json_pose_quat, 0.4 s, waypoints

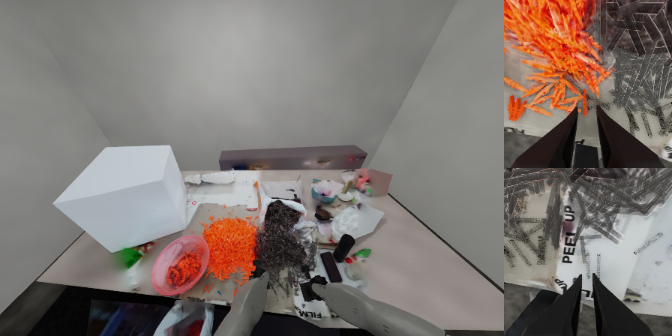R 391 -212 56, 18 2 -98, 13 -99 1, 16. L 433 41 29, 17 1 -99, 12 -99 1, 29. Base. Camera 151 61 1015, 83 1 -56, -1 -100 -2
{"right": {"position": [0.391, -0.212, 0.056], "rotation": [0.003, -0.994, -0.064, -0.091], "gripper": 0.016}, "left": {"position": [0.433, 0.041, 0.029], "rotation": [0.002, -0.994, -0.061, -0.086], "gripper": 0.029}, "base": [0.000, 0.000, 0.000]}

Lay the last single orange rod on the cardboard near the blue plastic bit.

{"right": {"position": [0.392, -0.212, 0.056], "rotation": [0.006, -0.993, -0.064, -0.095]}, "left": {"position": [0.434, 0.044, 0.014], "rotation": [0.004, -0.994, -0.064, -0.085], "gripper": 0.030}}
